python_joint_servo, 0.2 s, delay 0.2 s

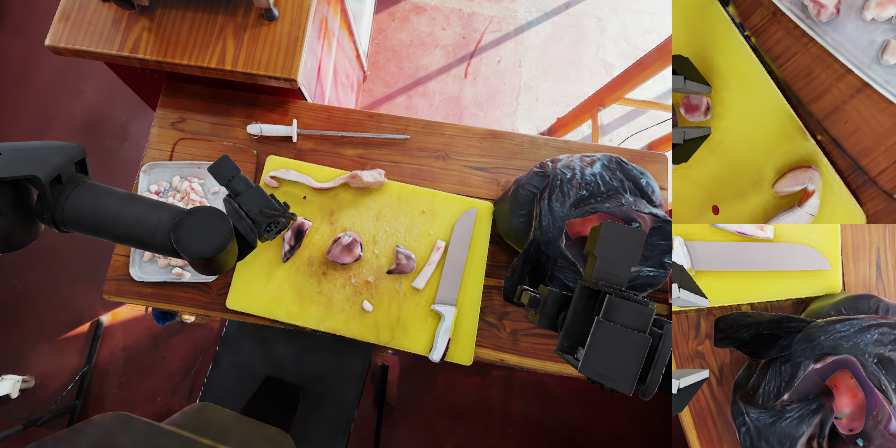R joints -145 -95 154 -121 -133 53 -66, 323 -407 186, 21 -20 -96, -3 -98 19, 53. L joints -55 37 -97 -118 150 -56 74, 320 92 34, 0 0 -100, 87 -50 0, 30. Camera 240 -70 734, 18 6 -98, 31 -95 0
right.servo_j([-2.534, -1.658, 2.687, -2.118, -2.321, 0.933, -1.143])
right.gripper.move(0.053)
left.servo_j([-0.952, 0.651, -1.686, -2.059, 2.621, -0.974, 1.287])
left.gripper.move(0.030)

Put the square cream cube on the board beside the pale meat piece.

right.gripper.move(0.054)
left.servo_j([-1.021, 0.693, -1.680, -2.158, 2.618, -0.988, 1.369])
left.gripper.move(0.029)
